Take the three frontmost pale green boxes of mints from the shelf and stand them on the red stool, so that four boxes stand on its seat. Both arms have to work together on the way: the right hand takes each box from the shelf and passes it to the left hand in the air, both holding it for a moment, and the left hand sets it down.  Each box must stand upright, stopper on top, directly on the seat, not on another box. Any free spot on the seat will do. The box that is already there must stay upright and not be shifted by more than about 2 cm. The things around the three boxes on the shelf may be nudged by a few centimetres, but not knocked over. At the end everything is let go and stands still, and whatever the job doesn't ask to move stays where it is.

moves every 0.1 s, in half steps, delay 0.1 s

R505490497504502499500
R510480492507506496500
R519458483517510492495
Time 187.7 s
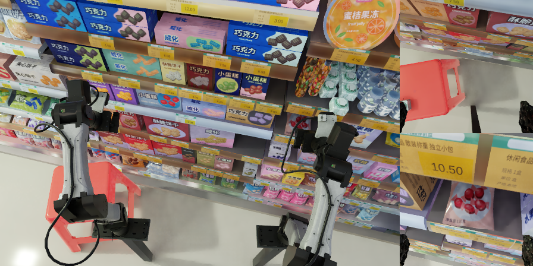C558 R589705378502554584600502496094 L413707387501588547600502494094

R529436475524516488495
R536418469531520485494
R537408471535520484500
R537398475537520481495
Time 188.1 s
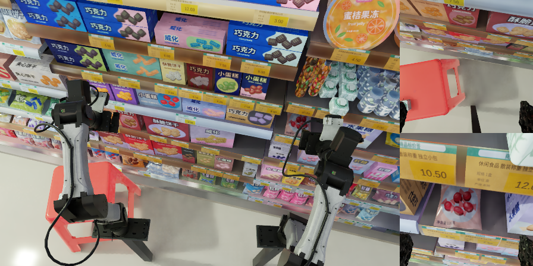C558 R594699374512546588599498488087 L413707387501588547600502494094

R539392475539520481500
R537386475541518481500
R537384471543518480500
R530384479543514480500
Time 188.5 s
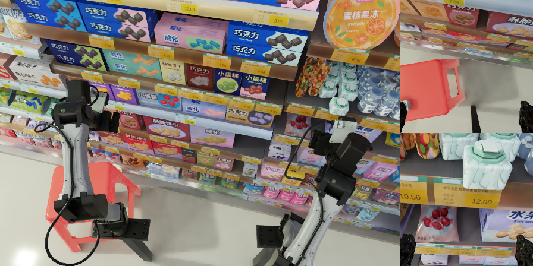C558 R601689369527533591596493474084 L413707387501588547600502494094

R527384484541510483500
R515410505530502487500
R507438521521494493500
R500462535512488499500
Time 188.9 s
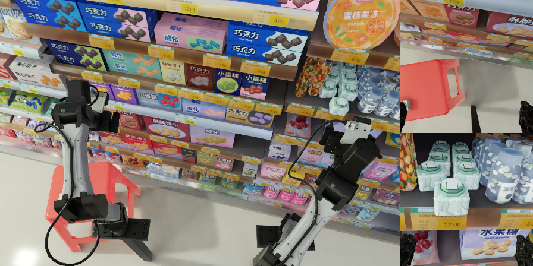C558 R606680367535520591594491466084 L413707387501588547600502494094

R496474536508488500500
R492472530508488500500
R488464519510490498500
R489460515511492495500
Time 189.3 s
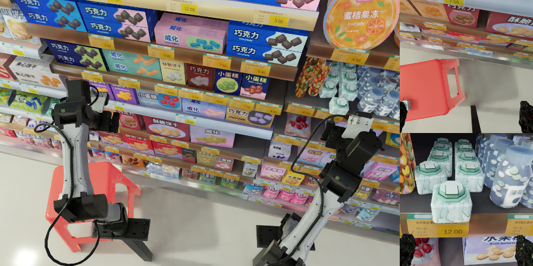C558 R608682372532524592595494469084 L413707387501588547600502494094

R487462517509490496500
R488466519510490498500
R490468521508490498500
R487468515510490498500
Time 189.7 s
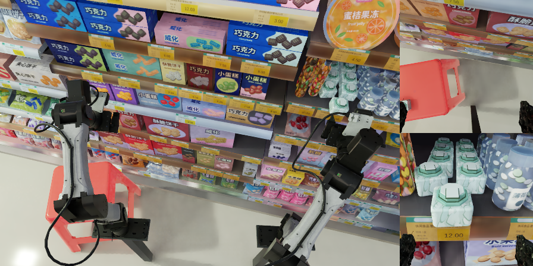C558 R608683374530526592595495470084 L413707387501588547600502494094

R486464509511492495500
R485462505511492495500
R485462505511492495500
R487462505511492495500
R484460504513492495500
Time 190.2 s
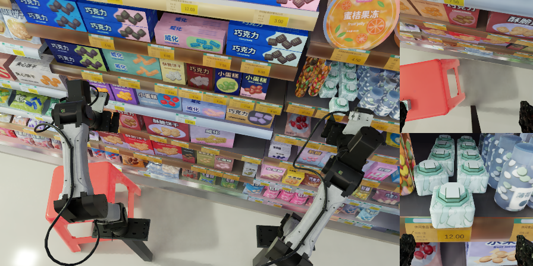C558 R608682375529526592596495471084 L413707387501588547600502494094

R487466505511494495500
R493478504508496498500
R497488503
R500494500
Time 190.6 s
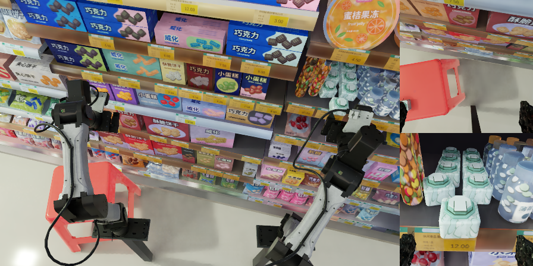C558 R607678375527521594596495474084 L413707387501588547600502494094

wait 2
R502504498
R502502498
R502504500
R502504500
R502504500
hold
R502504500
R502504500
R502504500
R502504500
R502504500
R502504500
hold
R505516513494500501500
R508528525491498504500
R509538539487494507500
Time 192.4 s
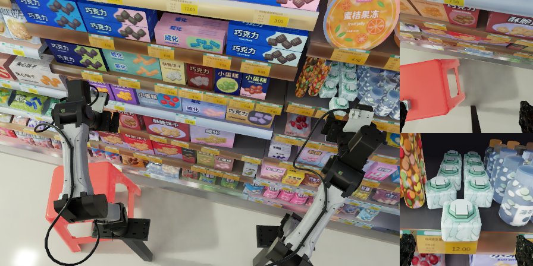C558 R606678376525521594597495475084 L413707387501588547600502494094

R510544545485494507500
R506536538489494505500
R503524530492496502500
R501512524494496501500
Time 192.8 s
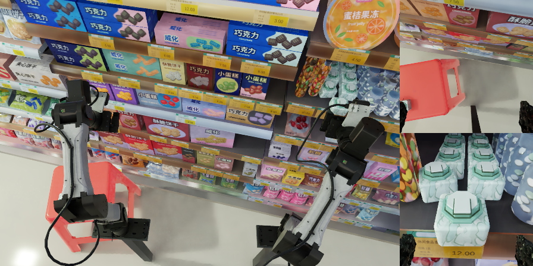C558 R609686383522530593597499478084 L413707387501588547600502494094

R504508526
R505504521
R502498518500496498500
R500492516
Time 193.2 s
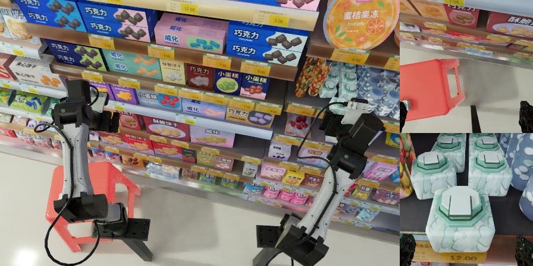C558 R609689386520534592598500479084 L413707387501588547600502494094

R500492520500496498500
R499492523
R500490518
R499490513
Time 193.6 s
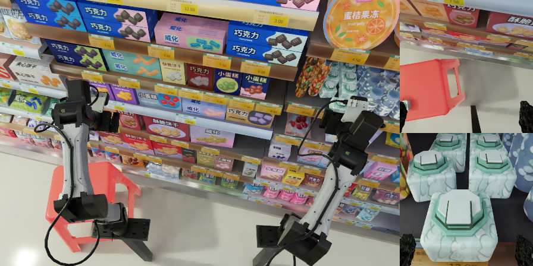C558 R610690388518536592598501480084 L413707387501588547600502494094

R500486508
R499486506
R499486506
R499486506
R499486506
R501490504
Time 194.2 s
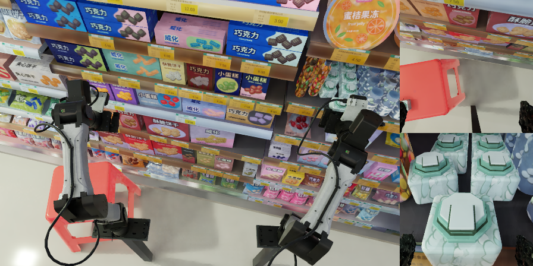C558 R609689389518535592598500480084 L413707387501588547600502494094

R500494502
hold
hold
hold
R500502500498498500460
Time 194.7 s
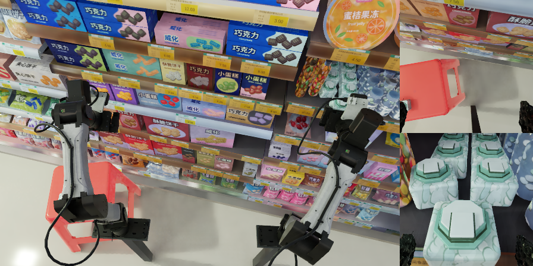C558 R610688389519534592598500480084 L413707387501588547600502494094

R500502500498498500460
R498502498498498500460
R497504497498498500460
R497504497498498500460
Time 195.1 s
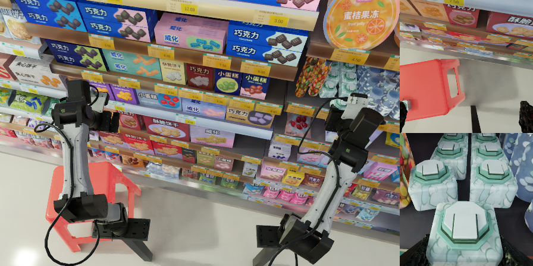C558 R610688390519534592598500480052 L413707387501588547600502494094

R497504497498498500460
R497504497
R497504497
R495504497
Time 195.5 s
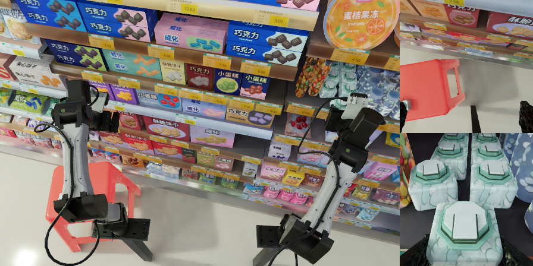C558 R610688390519534592598499480052 L413707387501588547600502494094

R495504497
R496504499
R498504498
R498504498
R498504498
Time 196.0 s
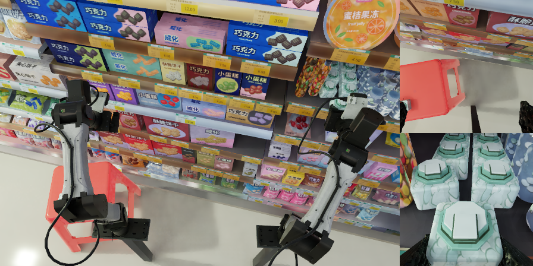C558 R609688390518534592598499481052 L413707387501588547600502494094

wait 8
R499490494502502500490 L504502499498498500500
R497478488505502497490 L510506500498496498500
R483466471511502493490 L522514497493490497500
R469454456518500490490 L534522496488486494500
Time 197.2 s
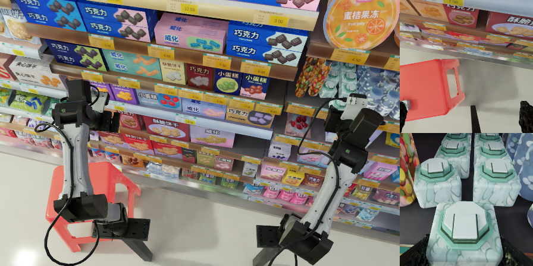C558 R608688388517535592598500481052 L415707387501588547600502494094

R453456447522496487490 L542528495486480493500
R443470447520494487490 L541534493482474492500
R435500465513486493490 L541538491480470492500
R429518485505480497490 L539540489478470493500
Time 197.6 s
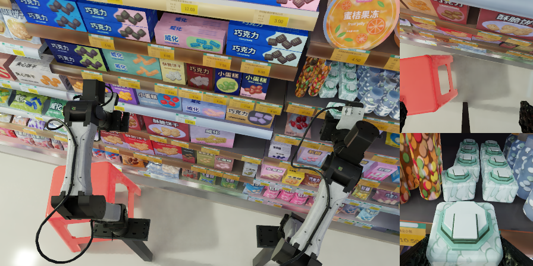C558 R598682377516525596599496485052 L423711387502590543600498499094

R431532501500476498490 L538540485478468493500
R430536508498474500490 L537542481476468495500
R430536510498474500490 L538542479474468496500
R430534510500476500490 L538542477474468496500
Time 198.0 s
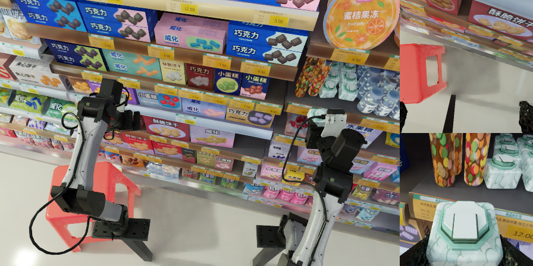C558 R585688377499528596600497502052 L432715388503593536599494509094

R430532508500476500490 L536542478474468496500
R434530509500478500490 L536540478474468496500
R439530510502482500490 L536540476475468497500
R439532510502484500490 L536540476473470498500
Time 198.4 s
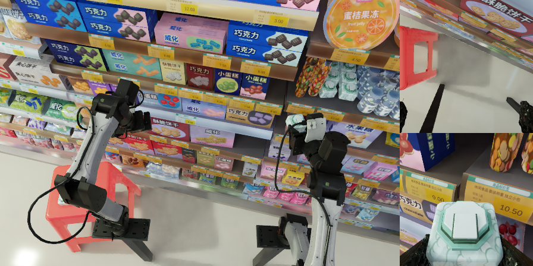C558 R570695376480532593598498522052 L440720388503596529597490521094

R439532510502484502490 L536538476475470497500
R443524511506486501490 L536538476475470497500
R445520512509488502490 L537536475475470497495
R443516513511490504490 L539536475474472496495
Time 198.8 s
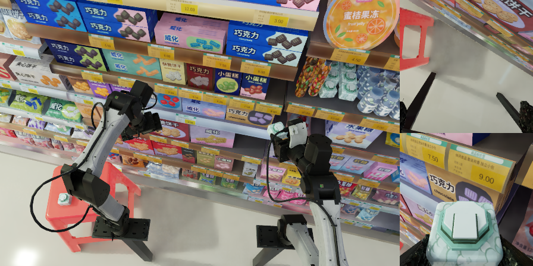C558 R558705374466538586593500537052 L447725387503598522594490532092

R441516513513490503490 L541536474472472496500
R441514513515492505490 L543532474474472494500
R443514513516492507490 L548530475474472494500
R443514513516494507490 L550528474474474492500
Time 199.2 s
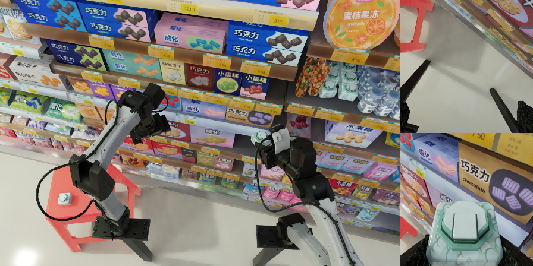C558 R546713371455541579587500550052 L454731386503599513590492543090

R443512513516496509490 L552526476475474491500
R441512511518496508490 L552522478475474491500
R443514513517496511490 L555518481477472491500
R441516513517496511490 L556518483477472491500
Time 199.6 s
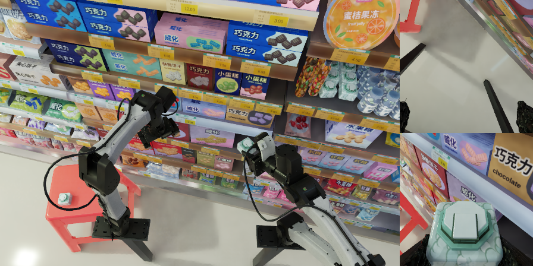C558 R535721368446542573581500559052 L462736385505600504585493552090

R440514514517498513490 L556520483477472491500
R435516511517496513490 L556520483479474488500
R435518511515496513490 L558520485479474488500
R435514513516496515490 L559520487479474488500
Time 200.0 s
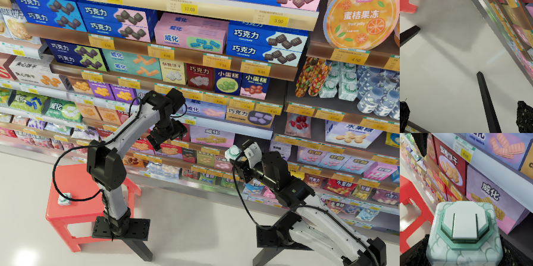C558 R525730365440542568574499567052 L469741383508600497579495562090

R433510511516496515490 L560520486479474490500
R430510510516496517490 L562520484479476490500
R430512510516496517490 L561518480481478490500
R431510511517496519490 L562516476481478490500
